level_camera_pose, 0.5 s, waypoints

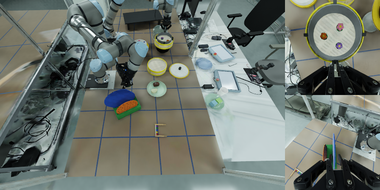R -145 672 457, -45 86 -21, -45 -2 89, 30. L 260 808 1327, 0 100 1, -99 0 12, 10. Camera 998, -1 87 49, 100 1 0
R464668364455586479455498589030 L565702582500600501401500512010

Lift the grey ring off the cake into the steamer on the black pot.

R464668364455586479455498589029 L565704582500600501401500512000
